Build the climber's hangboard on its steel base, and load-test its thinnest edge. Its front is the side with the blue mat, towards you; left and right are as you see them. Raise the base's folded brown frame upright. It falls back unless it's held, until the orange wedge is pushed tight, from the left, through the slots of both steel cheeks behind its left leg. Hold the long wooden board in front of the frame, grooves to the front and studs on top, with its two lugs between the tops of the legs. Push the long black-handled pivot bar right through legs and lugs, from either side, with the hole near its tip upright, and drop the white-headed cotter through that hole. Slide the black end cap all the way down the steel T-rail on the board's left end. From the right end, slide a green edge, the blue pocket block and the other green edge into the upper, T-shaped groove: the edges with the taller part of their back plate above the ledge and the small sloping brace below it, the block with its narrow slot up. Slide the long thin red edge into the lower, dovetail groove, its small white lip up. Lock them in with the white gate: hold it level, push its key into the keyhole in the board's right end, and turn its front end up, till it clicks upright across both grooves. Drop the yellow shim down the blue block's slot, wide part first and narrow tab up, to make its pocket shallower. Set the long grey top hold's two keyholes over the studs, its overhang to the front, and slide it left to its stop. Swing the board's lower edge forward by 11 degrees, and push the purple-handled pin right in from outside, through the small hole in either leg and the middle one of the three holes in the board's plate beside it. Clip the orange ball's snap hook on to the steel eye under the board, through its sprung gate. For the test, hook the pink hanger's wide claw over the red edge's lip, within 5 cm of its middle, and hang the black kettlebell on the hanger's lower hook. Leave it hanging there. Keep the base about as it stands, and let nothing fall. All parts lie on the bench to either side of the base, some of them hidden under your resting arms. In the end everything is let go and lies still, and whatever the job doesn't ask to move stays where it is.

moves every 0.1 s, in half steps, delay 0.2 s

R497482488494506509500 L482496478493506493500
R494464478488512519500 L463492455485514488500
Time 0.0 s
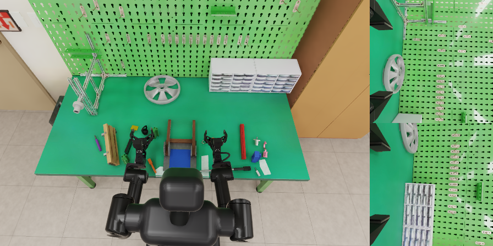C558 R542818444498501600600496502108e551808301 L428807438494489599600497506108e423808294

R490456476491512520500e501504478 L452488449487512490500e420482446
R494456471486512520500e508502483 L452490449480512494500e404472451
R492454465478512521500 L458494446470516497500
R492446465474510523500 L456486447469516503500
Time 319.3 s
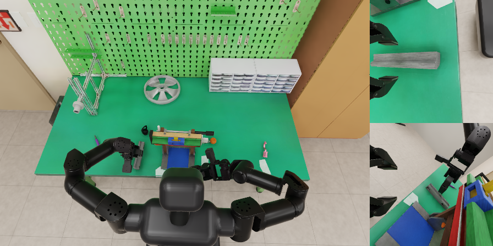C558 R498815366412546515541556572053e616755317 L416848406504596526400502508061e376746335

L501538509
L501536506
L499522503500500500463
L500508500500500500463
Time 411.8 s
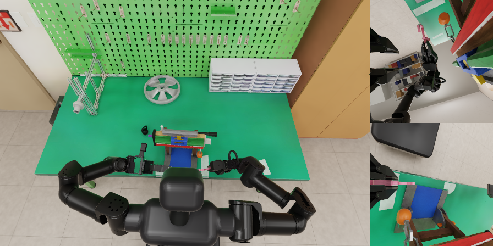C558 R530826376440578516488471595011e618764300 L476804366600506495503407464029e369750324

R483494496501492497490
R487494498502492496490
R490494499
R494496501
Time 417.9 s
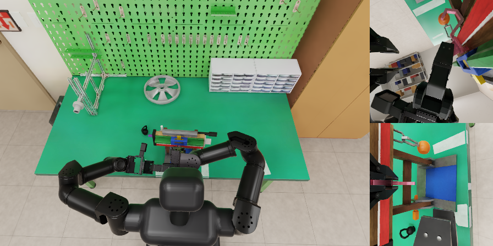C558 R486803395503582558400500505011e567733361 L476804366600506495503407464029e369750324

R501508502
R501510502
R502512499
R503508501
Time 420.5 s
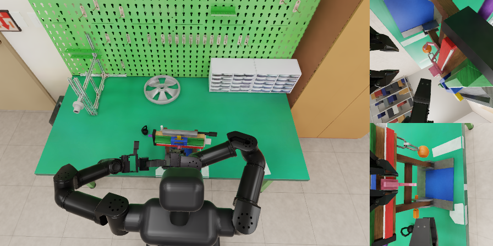C558 R486797388504582558400501506026e567730361 L466814381595524521531417455036e367748319

R502496499e494468499 L471530544513480518500
R501494502 L477524531508484514500
R500496500 L477522531509484511506
L471530544514480515506
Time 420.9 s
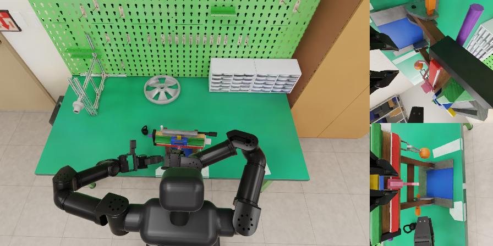C558 R486794386503581558400500506026e566726361 L460819389588532535546425453038e366748317

L478524530508486514505
Re494480499 L480524529508486514505
Re494478499 L472528543515480517500
R499496503 L480524529509486511500
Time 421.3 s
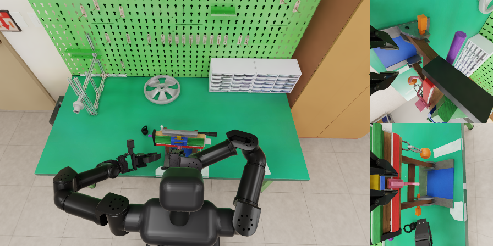C558 R485793386503581558400500506026e566725360 L455824397580537548559434454044e366749317

L482526528507486512500
L472530546513480518500
L483524529509486511500e507522503
L482526528509486511506e509526504
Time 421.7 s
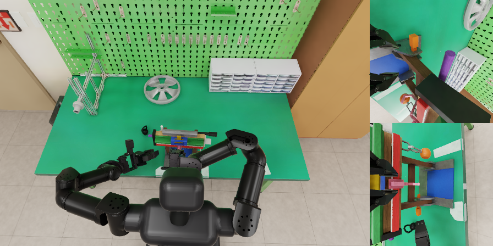C558 R485793386503581558400500506026e565723360 L449828405568540561571445457047e367752318

L471530544512480516506
Re496484498 L481524530507486512505
Re496484498 L481524530510486513505
L471530544515480517500
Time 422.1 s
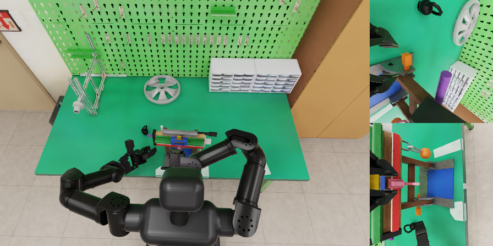C558 R485793386503581558400500506026e565722360 L443834413556542572581456462052e369756320

L485526528509486511500
L483528529507486512500
L471530544513480518500
L483524529509486511500
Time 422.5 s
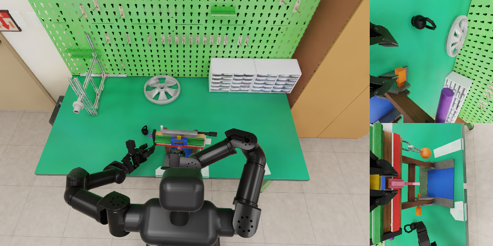C558 R485793386503581558400500506026e565721360 L437838421541540582590469470056e373761323

L483528529509486511506
L469532545513478518506
L484526531508486514500
L488524526509488511505
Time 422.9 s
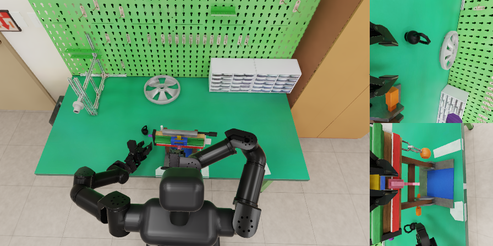C558 R485793386503581558400500506026e565721360 L431843428527537589596479480059e377766326

L476522534510484513500
L484526531510486513500
L494512520507492507500
L493512516503494505500
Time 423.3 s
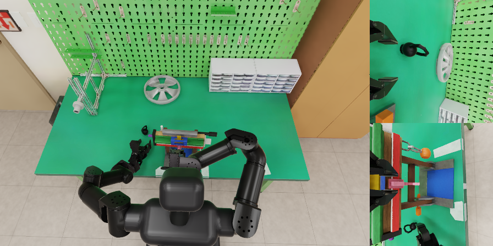C558 R485793386503581558400500506026e565721360 L427848435514532594599490489065e384772330

L490510518506492506500
L492510517506492506500e523524500
L498512513503494505500
L493510511502494503500
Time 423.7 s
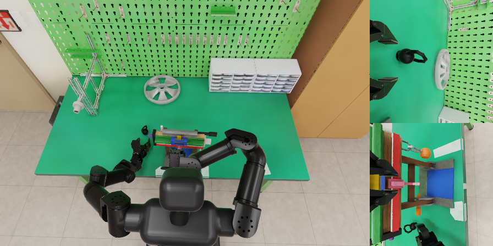C558 R485793386503581558400500506026e565721360 L424850439507529596600495494065e389776332

L497508511504496502500
L496506512505496504500
Re497490499 L497506511503496505500
Re497490499 L500504507
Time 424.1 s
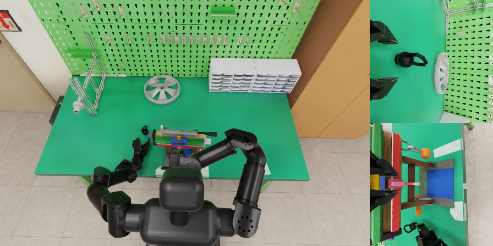C558 R485793386503581558400500506026e565720360 L422852441502527596600499498065e392779332

L502502503
L504500502
L506500501
L507500500
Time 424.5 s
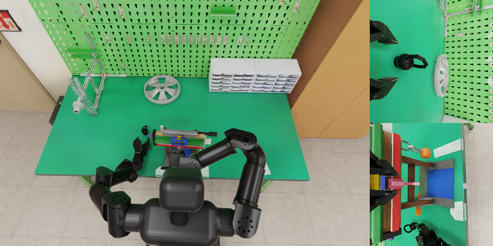C558 R485793386503581558400500506026e564720360 L421852442500526597600501500065e394781333

L506500501
hold
hold
hold
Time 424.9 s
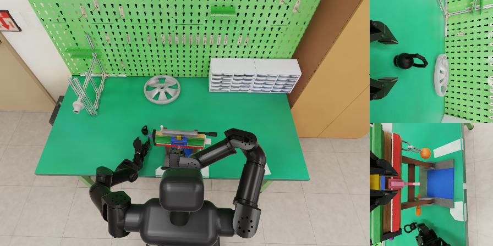C558 R485793386503581558400500506026e564720360 L422852442500526597600500500065e395781333

L501504528500498500500
L501510556
L503508559
L500506549500498500500
L497508542
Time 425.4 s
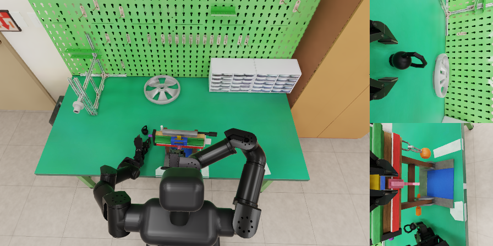C558 R485793386503581558400500506026e564719360 L422854449500526596600500500065e401783335

L498506539
L497502523501498502466
L498498508501498502466
L497498502500500500475
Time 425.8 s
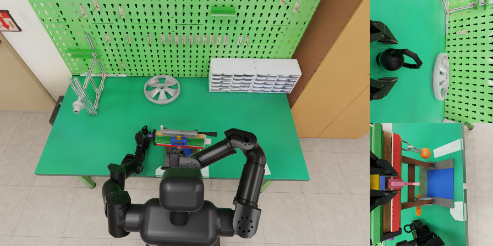C558 R485793386503581558400500506026e564719360 L422856456499526596600500501061e411786339

L498500501500500500487
L498500501500500500487
L498498501500500500486
L499480498
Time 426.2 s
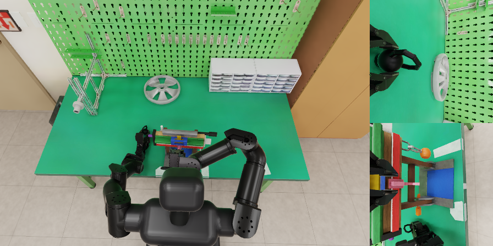C558 R485793386503581558400500506026e564719360 L422856457499526596600500501046e411786339

L500462496
L498434492
L498416489
L501440494
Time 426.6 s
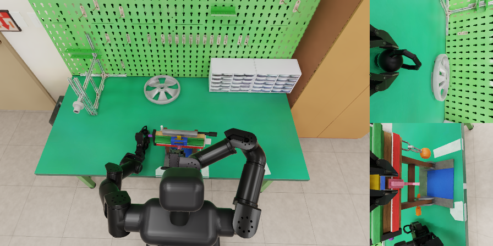C558 R485793386503581558400500506026e564719360 L422853455498528596600500502046e405783339

L504472502
L505492504
L500492504
L500492504
